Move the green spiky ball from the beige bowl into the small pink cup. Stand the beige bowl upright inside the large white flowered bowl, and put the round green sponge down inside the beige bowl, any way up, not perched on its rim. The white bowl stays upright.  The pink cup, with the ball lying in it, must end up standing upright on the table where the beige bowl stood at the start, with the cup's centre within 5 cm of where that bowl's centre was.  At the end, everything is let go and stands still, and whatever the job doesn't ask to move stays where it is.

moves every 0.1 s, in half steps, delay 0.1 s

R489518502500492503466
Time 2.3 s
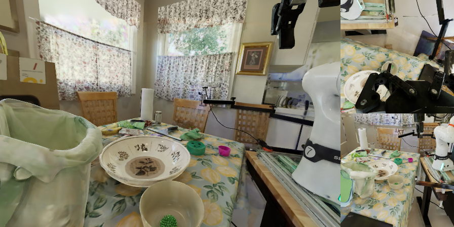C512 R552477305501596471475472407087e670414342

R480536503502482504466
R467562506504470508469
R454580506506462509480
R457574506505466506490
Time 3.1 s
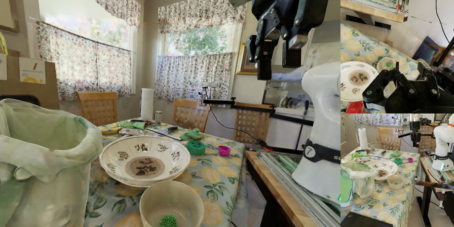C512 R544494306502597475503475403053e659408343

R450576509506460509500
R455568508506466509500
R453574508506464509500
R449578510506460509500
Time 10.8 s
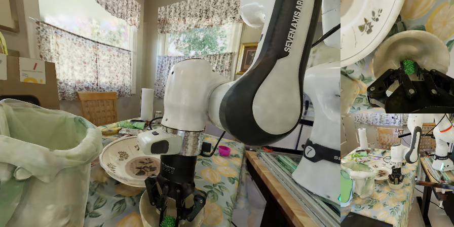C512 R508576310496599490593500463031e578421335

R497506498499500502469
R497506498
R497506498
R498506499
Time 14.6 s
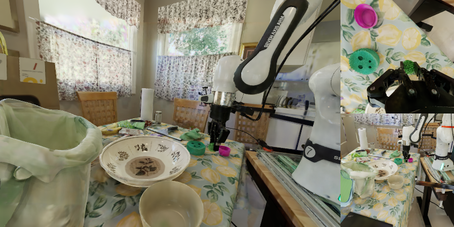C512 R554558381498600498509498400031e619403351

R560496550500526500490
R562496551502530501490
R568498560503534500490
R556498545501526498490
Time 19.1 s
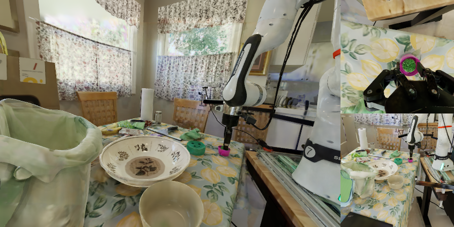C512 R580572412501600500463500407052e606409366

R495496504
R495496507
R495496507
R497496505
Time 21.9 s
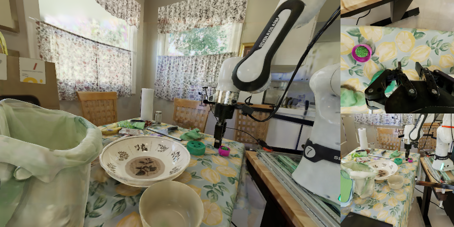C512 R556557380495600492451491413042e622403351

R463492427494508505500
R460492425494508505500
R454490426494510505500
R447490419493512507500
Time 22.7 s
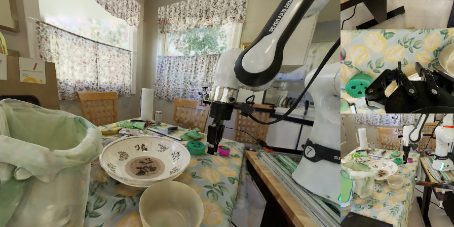C512 R543554359490599486445483418042e621403347

R453500438495510504500
R452506436495510504500
R449510434495512504500
R442512427495512504500
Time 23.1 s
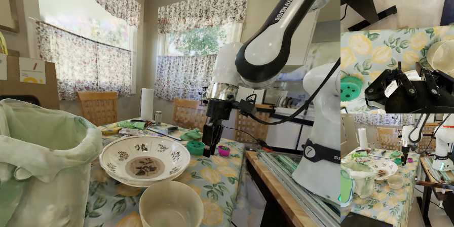C512 R537552348488598483442479421042e620403346

R451516441498510503500
R450522443498510503500
R453526449499510504500
R453526449499510504500
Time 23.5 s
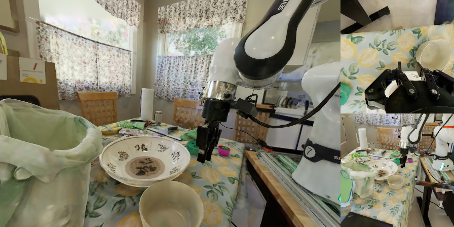C512 R531552338486597480439476424042e615404344

R456526454499510504500
R462526463500510503500
R472524478500508503500
R477526484502506501500
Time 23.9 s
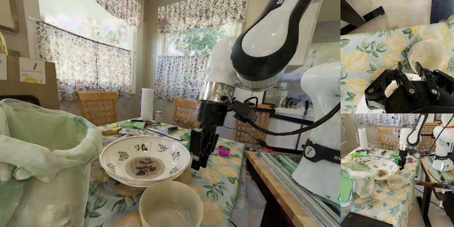C512 R526553332485597479438474426042e610405342

R481528489502506504500
R481530489502506504500
R483530490502504504500
R484532491
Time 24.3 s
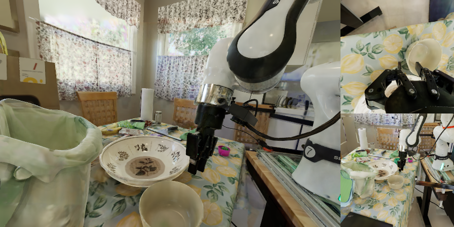C512 R524554329484596478435473429042e607406341

R483532493
R483530496505500503500
R487526498505500503500
R490522503505500503500
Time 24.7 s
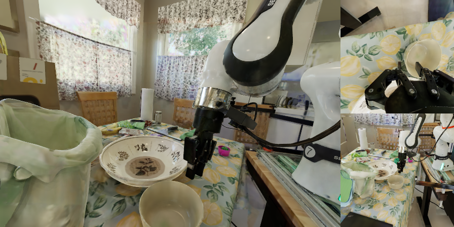C512 R523556328484596478435473429042e604406340

R492518504505500503500
R494516505505498503500
R494514505505498503500
R498514503
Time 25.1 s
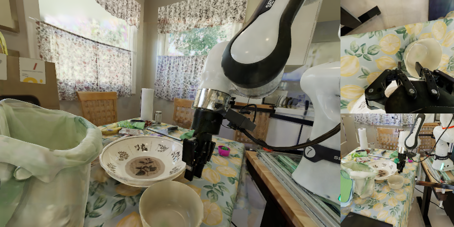C512 R522557328484596479435473429042e602407340

R498510503
R499506502
hold
hold
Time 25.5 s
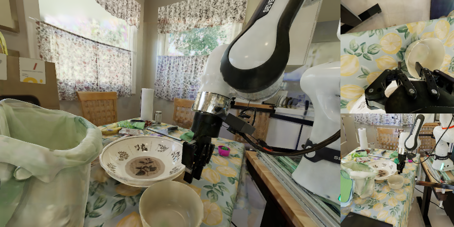C512 R522559328483597480436474428042e601408339

hold
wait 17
R504500501
R497520493
R489534487
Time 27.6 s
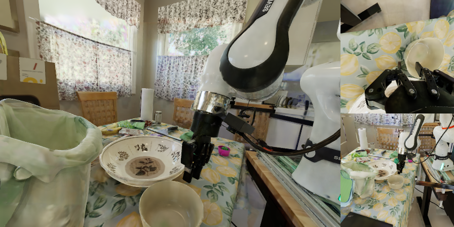C512 R522559328483596480436474428042e600408339

R483546486
R478546489
R475550494
R472550498
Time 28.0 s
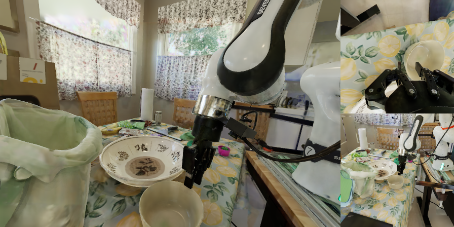C512 R522561326483596479436473428042e598409338

R474548499
R476544500
R476542500
R477538501
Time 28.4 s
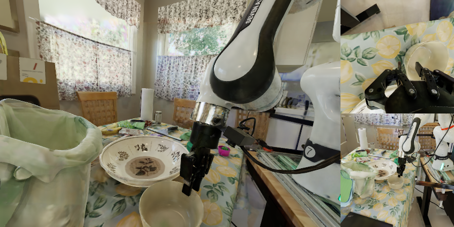C512 R521566325483596479436473428042e593411338

R479536502
R483532503
R485526504
R487522505
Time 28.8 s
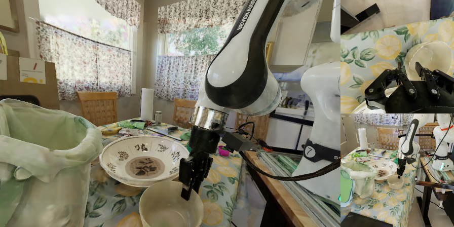C512 R521568324483596479436473428042e590413337

R485520504
R485518504502500501460
R485516504502500501460
R484516506502500501462
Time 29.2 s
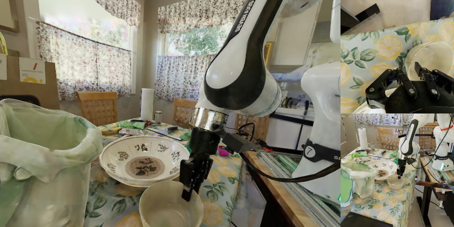C512 R521569324483596479436473428033e589413337

R485516504502500501473
R490514503502500501483
R494508501502500501493
R500508500
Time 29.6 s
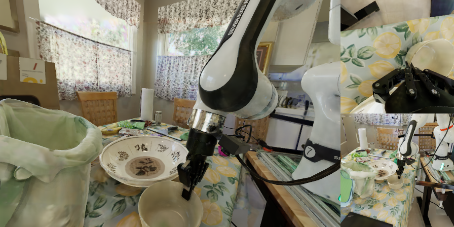C512 R519570325482596480436473428005e587414338

R503506500
R503506500
R503506500
R503476500
R503446500
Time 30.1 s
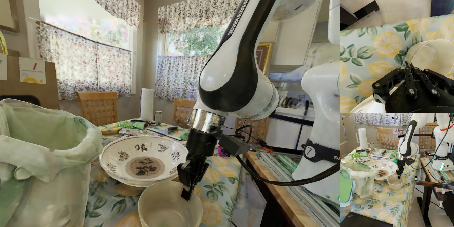C512 R519570325482596480436473428004e588414338

R502398501
R510352497
R516360494496504499496
R521348515493506500496
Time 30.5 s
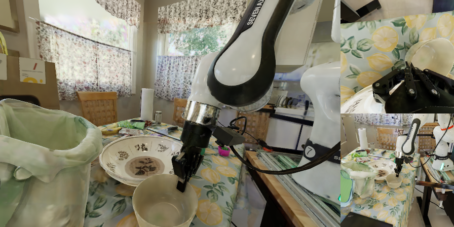C512 R514560326482597482437475426005e595411339

R524352539494504498496
R515388565495504497496
R508422582498504496496
R505454587498504496496
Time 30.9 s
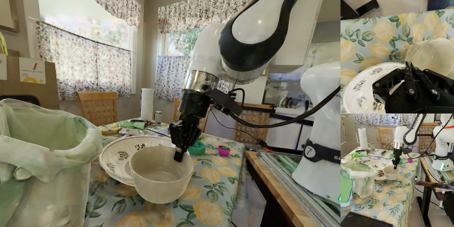C512 R511544334480596481437472427005e608405343

R505474562499502494496
R497490559497498493496
R488500562497498493496
R478510573498496496496
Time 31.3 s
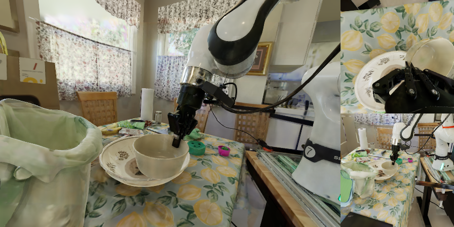C512 R510543345480596481435473429005e608405345

R482510561
R479514561496498495496
R474514560495498494496
R470514567493500495496
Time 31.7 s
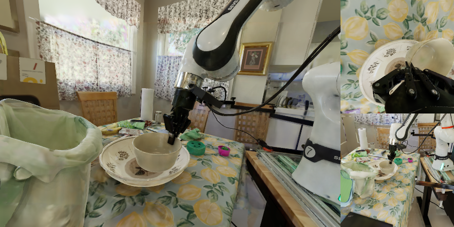C512 R506547357481597483436475428004e602407347

R473508555495500497496
R474510558494500498496
R472514556494498498496
R469516564492498497496
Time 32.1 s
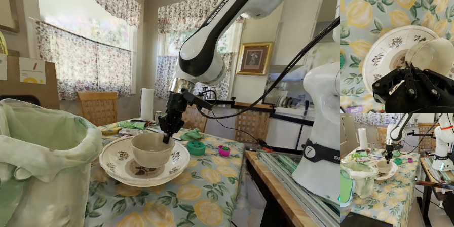C512 R502551367481597483436475428004e594411350

R475510553492498497496
R475520549494500498496
R478526538494500498496
R481528531494498498496
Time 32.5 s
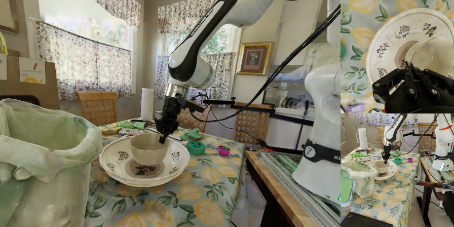C512 R499557377482597483435475428004e587415352

R482524526494498498496
R482516519494498498496
R485510507494500498496
R491504496493500500496
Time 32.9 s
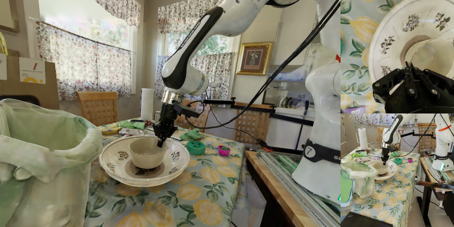C512 R497564383483597483435476428004e581419355

R494500488493500500496
R496496488494500501496
R496494488
R497496490
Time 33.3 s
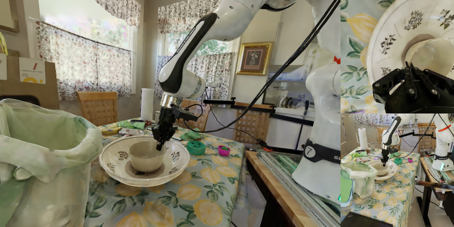C512 R496567382483597482435475428004e578421355

R497500490
R499498492
R499496492
R499496492
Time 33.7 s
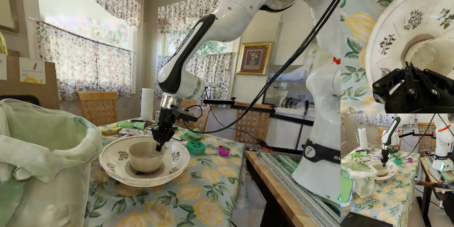C512 R496567382483597481436474428004e578422356

R501496491
R501494491
R500494493
R502494494
R502494494
R502494494
R502494497
R502494497
R502494497
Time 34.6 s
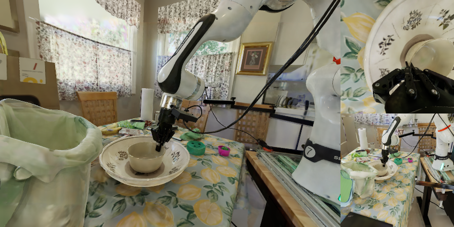C512 R496567381483597481436474428004e578422356

R502494497
R502494497498500499538
R502494497498500499538
R502494497498500499535
R504494498498500499524
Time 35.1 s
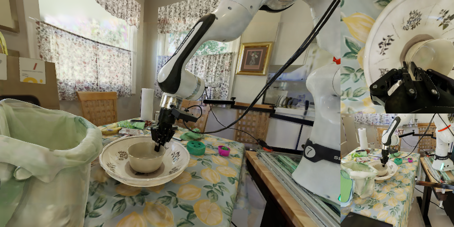C512 R495567381482597481436474428027e578421356

R504496501498500499515
R504498501498500499505
R505500503
R505500503
